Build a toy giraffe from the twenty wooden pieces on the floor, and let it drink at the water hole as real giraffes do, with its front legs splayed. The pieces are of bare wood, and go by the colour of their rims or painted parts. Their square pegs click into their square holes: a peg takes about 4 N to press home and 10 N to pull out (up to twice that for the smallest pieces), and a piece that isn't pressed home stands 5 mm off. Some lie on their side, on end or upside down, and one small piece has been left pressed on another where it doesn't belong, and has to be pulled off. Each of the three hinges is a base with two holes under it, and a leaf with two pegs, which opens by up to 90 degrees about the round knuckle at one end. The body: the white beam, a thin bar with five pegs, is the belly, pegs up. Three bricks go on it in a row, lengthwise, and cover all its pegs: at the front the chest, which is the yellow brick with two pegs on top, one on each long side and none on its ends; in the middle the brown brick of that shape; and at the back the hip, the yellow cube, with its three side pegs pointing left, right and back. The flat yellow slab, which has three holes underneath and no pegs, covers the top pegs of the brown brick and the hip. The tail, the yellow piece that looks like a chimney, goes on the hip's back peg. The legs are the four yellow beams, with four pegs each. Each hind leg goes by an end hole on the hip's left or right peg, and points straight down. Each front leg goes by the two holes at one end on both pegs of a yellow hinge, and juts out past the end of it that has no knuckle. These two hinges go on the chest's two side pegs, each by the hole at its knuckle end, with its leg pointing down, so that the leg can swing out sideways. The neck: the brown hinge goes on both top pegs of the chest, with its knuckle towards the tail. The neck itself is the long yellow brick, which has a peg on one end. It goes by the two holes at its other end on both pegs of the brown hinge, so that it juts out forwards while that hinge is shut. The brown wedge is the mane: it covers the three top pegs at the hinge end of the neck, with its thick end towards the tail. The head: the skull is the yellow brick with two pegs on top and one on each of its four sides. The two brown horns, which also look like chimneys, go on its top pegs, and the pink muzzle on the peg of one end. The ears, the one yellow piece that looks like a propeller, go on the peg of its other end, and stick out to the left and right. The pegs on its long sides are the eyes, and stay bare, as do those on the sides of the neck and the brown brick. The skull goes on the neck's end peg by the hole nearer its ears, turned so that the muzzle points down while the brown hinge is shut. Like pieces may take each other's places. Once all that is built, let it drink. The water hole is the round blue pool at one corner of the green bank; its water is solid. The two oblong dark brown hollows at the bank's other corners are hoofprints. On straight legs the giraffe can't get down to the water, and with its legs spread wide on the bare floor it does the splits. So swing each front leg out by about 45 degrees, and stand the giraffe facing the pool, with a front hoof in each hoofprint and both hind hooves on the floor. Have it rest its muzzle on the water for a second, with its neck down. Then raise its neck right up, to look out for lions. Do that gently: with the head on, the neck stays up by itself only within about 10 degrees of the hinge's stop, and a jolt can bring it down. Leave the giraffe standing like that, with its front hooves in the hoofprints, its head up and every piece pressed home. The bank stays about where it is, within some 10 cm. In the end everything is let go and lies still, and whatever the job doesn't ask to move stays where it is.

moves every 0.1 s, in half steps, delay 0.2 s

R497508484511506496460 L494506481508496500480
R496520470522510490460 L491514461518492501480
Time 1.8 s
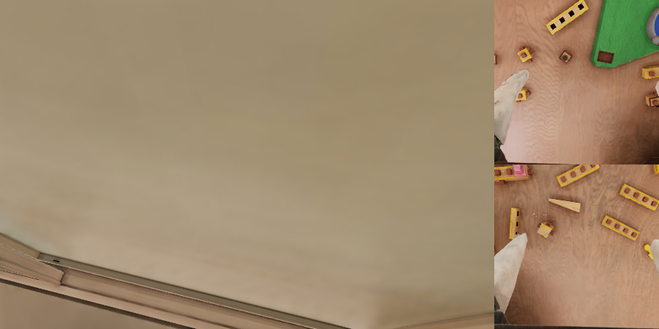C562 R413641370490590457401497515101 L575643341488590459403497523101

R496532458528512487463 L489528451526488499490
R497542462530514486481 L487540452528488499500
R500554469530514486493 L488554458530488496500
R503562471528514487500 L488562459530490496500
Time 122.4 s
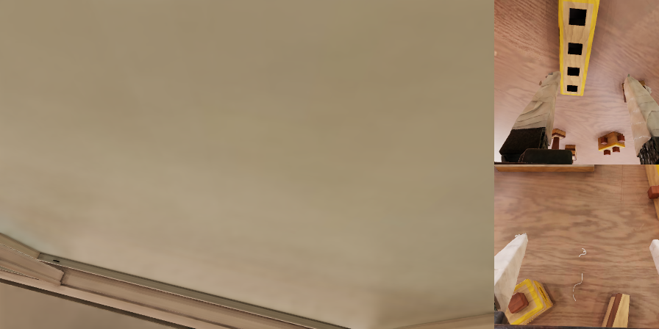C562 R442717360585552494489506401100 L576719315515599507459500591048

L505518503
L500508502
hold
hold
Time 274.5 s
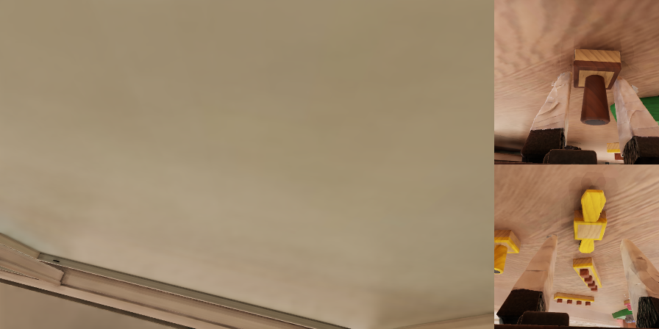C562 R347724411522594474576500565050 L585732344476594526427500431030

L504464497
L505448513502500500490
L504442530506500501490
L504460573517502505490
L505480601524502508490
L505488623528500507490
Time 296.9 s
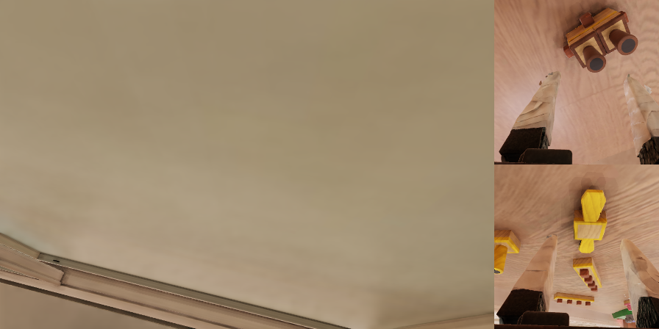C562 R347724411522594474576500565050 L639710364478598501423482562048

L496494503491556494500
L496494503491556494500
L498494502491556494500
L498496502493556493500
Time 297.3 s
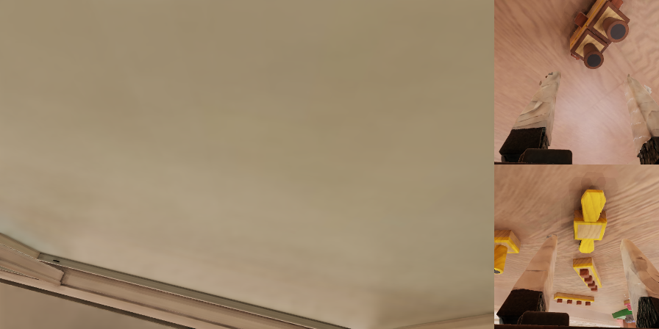C562 R347724411522594474576500565050 L639709364484599501454491589048

L498496502492554491500
L496504501495546493500
L495512505497536494500
L496520503498520498500
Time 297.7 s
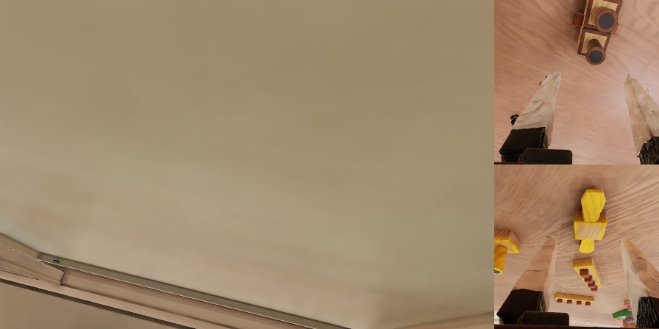C562 R347724411522594474576500565050 L639708364490599500493499600048

L497524505500506500500
L499516504
L500506502
hold
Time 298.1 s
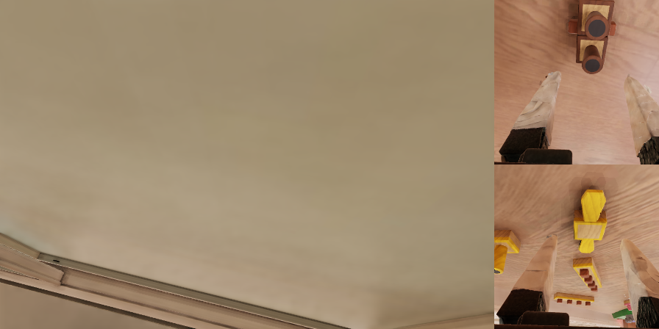C562 R347724411522594474576500565050 L638712364491600500505500600048

hold
L504500499
hold
L500514500
L496530501
L492538501
L494538503
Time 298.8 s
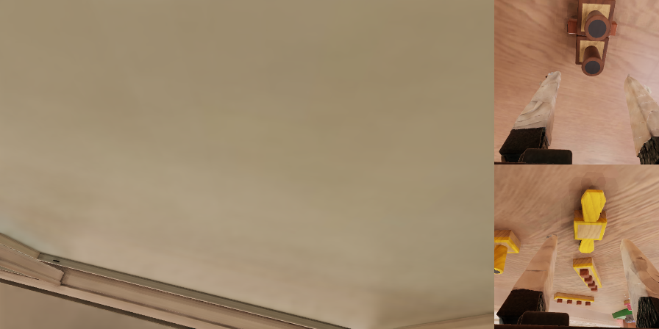C562 R347724411522594474576500565050 L639714364492600500505500600048

L496540503
L496540503
L496536503
L498522502
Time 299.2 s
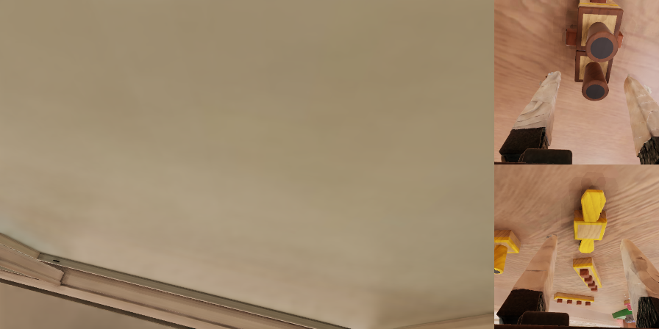C562 R347724411522594474576500565050 L638721364492600500506500600048

L498518502
L498518502
L496518503
L498514502
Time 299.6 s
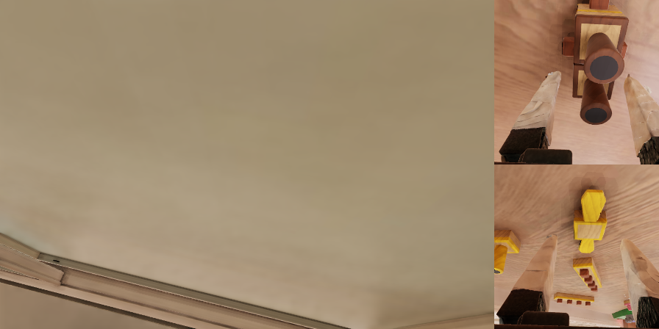C562 R347724411522594474576500565050 L638726364492600500506500600048

L498514500
L498514500
L498514500
L498510502
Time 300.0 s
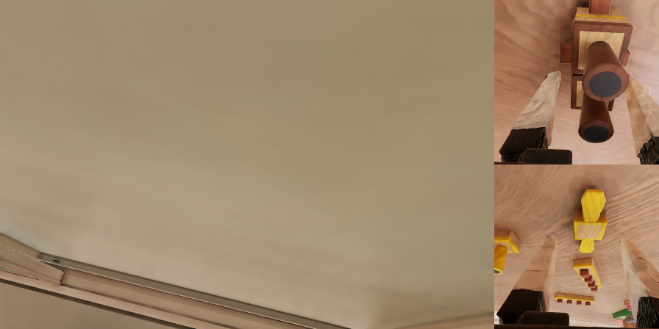C562 R347724411522594474576500565050 L637729364492600500506500600048

L500506500500500502460
L498502502502500502460
L500500500500500502466
L498500500500500502469
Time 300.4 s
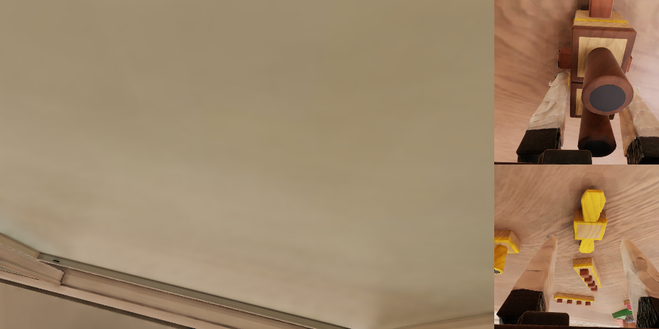C562 R347724411522594474576500565050 L637730364491600500506500600033

L500500500500500500469
L500500498500500500469
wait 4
R505488493 L502482498
R512478488 L505462495498500498490
R517486483 L491450504502500502490
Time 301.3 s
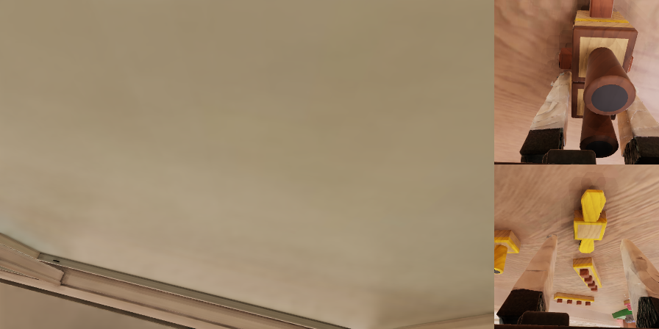C562 R348724411522594474576500565050 L637730365491600501506500600031

R518496476498496500500 L477446519509500504490
R513508485 L442470539521500514490
R511518494 L419492554528498521490
R504514499 L404500563533500524490
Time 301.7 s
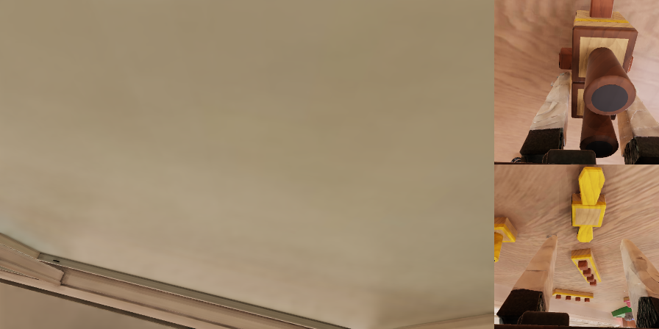C562 R350723408522594474576500565050 L634722368488599506507495600031

R502506502 L403496567535500526490
L407484568535500524490
L409476566535502524490
L409464566535504526490
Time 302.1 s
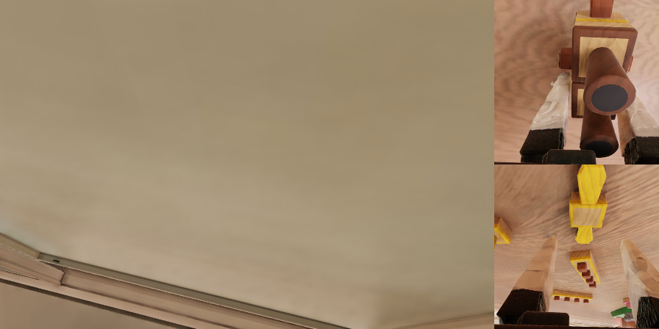C562 R351724407523594473576500565050 L616721380472592527509475596031

L410458564535504526490
L416448563537504526490
L418440560538506527490
L423432555536504528490
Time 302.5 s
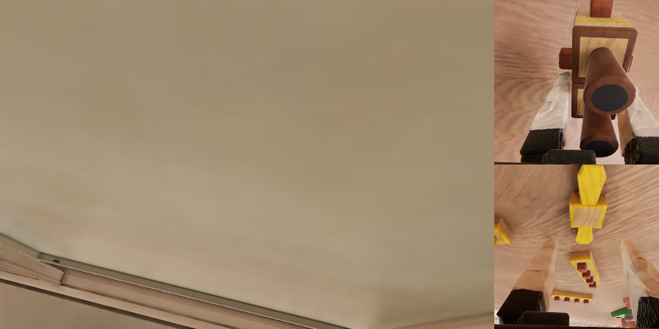C562 R351724408523594474576500565050 L599715393458576549518455587031

L426426553536506528490
L432416549537506526490
L435408545538506527490
L442428517530508521490
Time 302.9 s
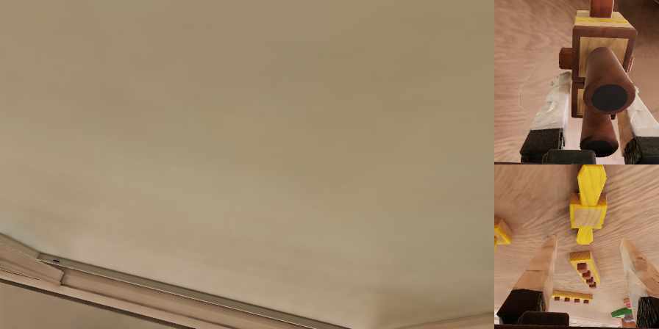C562 R351724408523594474576500565050 L584702404447553567532439573031

L445452490523512516490
L447488445505518507490
L447514414492520501490
L440520395480518502490
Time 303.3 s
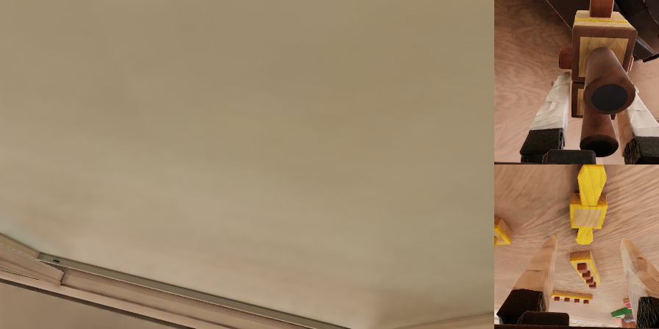C562 R351724407523594474576500565050 L572689407447531579543430557031

L433514391476514501490
L429504391474512501490
L429498393472512501490
L431504391467516496490
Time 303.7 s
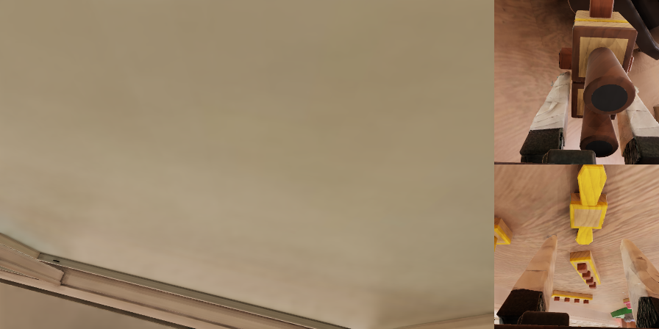C562 R351724407523594474576500565050 L561690391456536582547432556031

L432512389462518493490
L431506385458514494490
L432496387460510493490
L432482389462504495490
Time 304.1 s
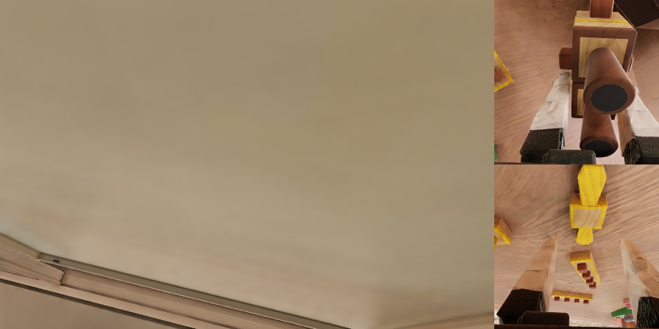C562 R351724407523594474576500565050 L549692372469554578550439562031

L430474389463500497490
L444474411469498498490
L456478431475496499490
L479488463488498500490
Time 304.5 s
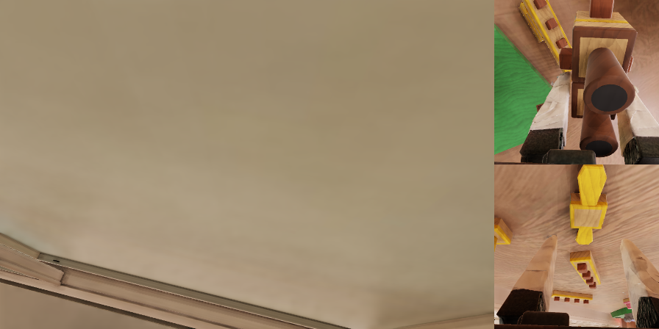C562 R351724407523594474576500565050 L538690353476573564549452573031

L489494486
L499498496
hold
hold
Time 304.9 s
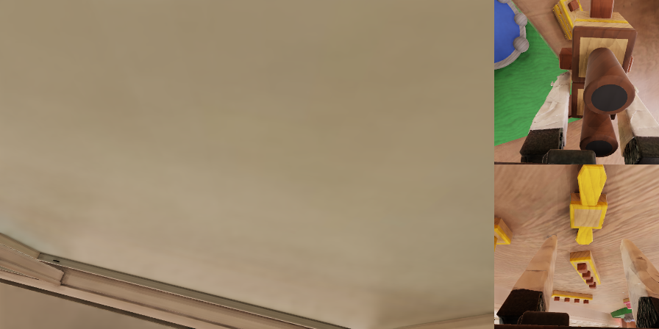C562 R351724407523594474576500565050 L534688346475578558547457577031

R502514498
R503526495500502500500
R506524497
R506520499
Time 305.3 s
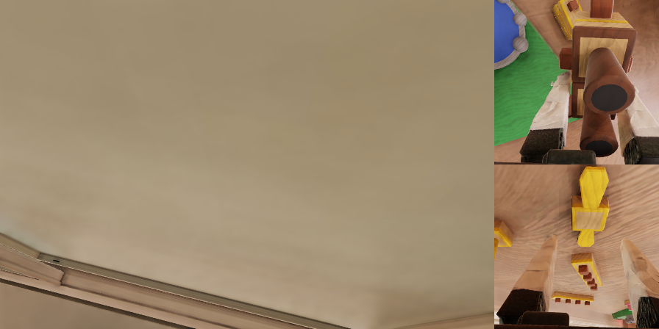C562 R351726407522594474576500565050 L534688346475578558548457577031

R502518500
R502516500
R504516499
R502514500
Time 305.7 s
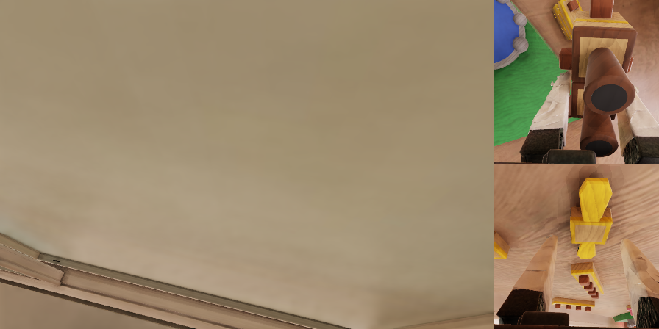C562 R352730406522594473576500565050 L534688346475578558548457577031

R504514497
R502512500
R502508500500500500460
R500502502500500500460
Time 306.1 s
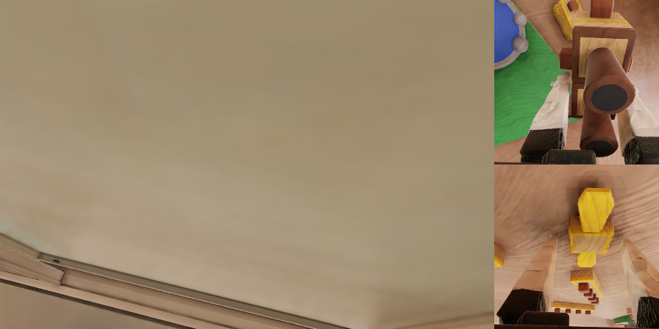C562 R352732406522594473576500565050 L534688346475578558548457577031

R500500500500500500464
R500500500500500500471
R500500500500500500471
R500500500500500500471
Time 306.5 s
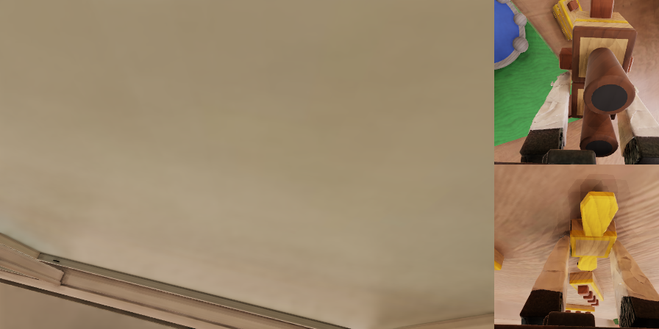C562 R352733406522594473576500565030 L534688346475578558548457577031

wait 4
R498482498 L488494502505498503490
R496462499 L477486506509496506490
R513444493500494498490 L473484507509496506490
R526434485500488498490 L473484507509496506490
R566448471499476492490 L485490505507498503490
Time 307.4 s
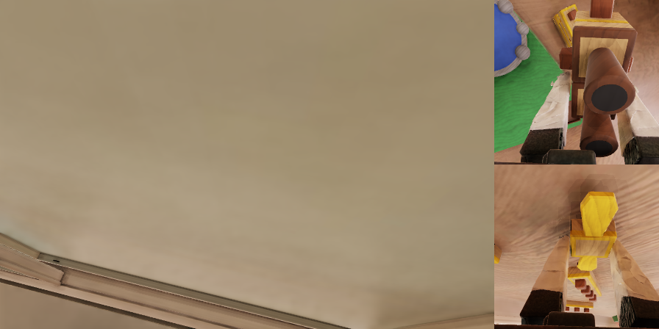C562 R353730407523594474575500566030 L531686347472575560548457576031

R596462459495466487490 L494496503
R611470453495464483490
R613472452493462483490
R610468455491462485490
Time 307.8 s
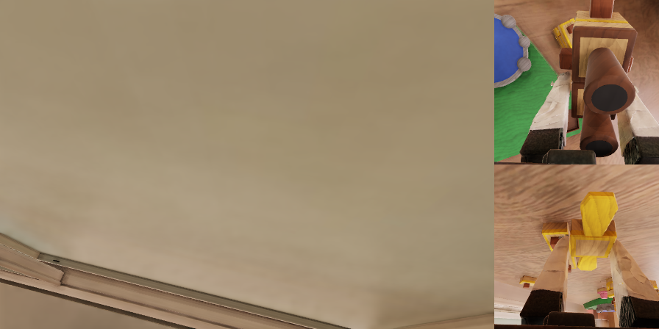C562 R366721402532592477561498579030 L528685347470572562548455576031

R612468456491462483490
R610468459491462483490
R610468457489462484490
R610468457486464482490
